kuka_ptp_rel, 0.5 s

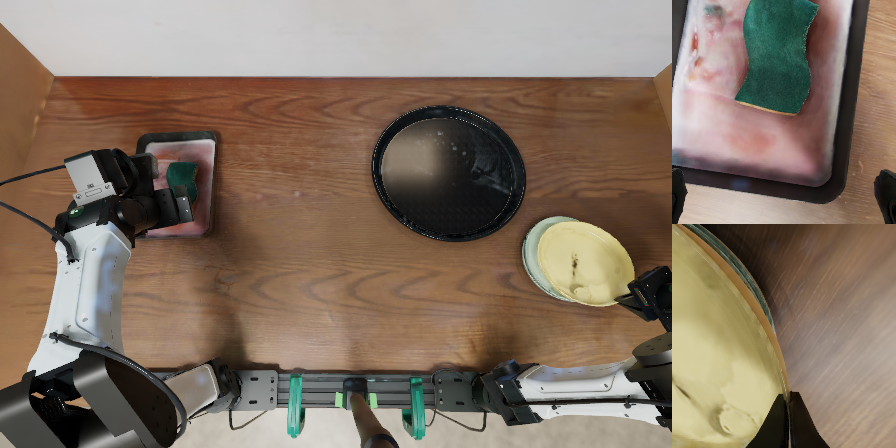R joints -63 105 74 -64 -12 -4, 167 -512 79, 15 15 -98, -86 -47 -20, 2. L joints 22 84 60 -38 6 10, 334 373 138, 48 9 -88, 20 -98 1, 91. Camera 63 35 789, 34 1 -94, 1 -100 0

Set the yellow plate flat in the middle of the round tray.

R: PTP_REL {A1 0.07, A2 -0.58, A3 3.16, A4 -3.68, A5 0.07, A6 0.06}
R: GRIP(0.0)
L: GRIP(91.8)
